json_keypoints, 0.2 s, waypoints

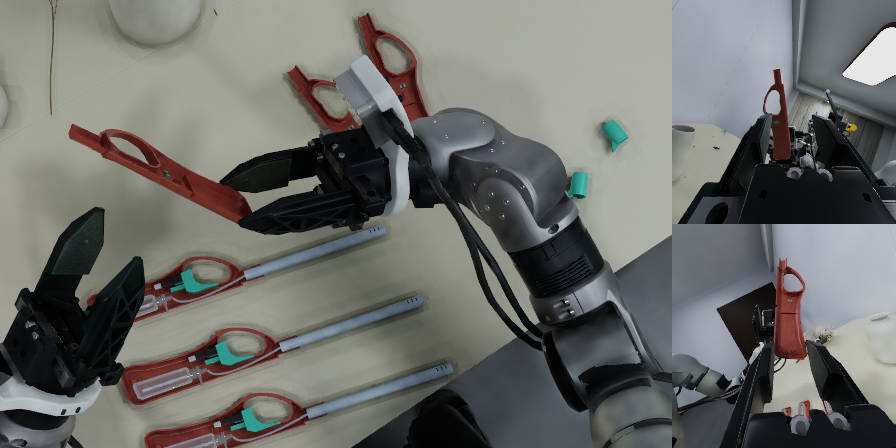R 320 -45 212, 24 90 35, 89 -6 -44, 31. L 325 40 271, 32 -77 55, -91 -10 40, 45. Camera 157 -11 827, 19 -12 -97, -54 -84 0
{"right": {"points": [291.5, -153.3, 169.3, 297.6, -43.2, 223.0, 343.0, -46.5, 200.6]}, "left": {"points": [286.5, 132.3, 205.0, 295.5, 36.7, 284.0, 354.5, 43.0, 258.4]}}

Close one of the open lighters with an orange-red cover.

{"right": {"points": [299.3, -135.6, 180.6, 302.6, -29.9, 240.6, 338.9, -29.2, 224.1]}, "left": {"points": [287.9, 128.0, 207.3, 296.6, 31.9, 285.5, 355.5, 38.3, 260.4]}}
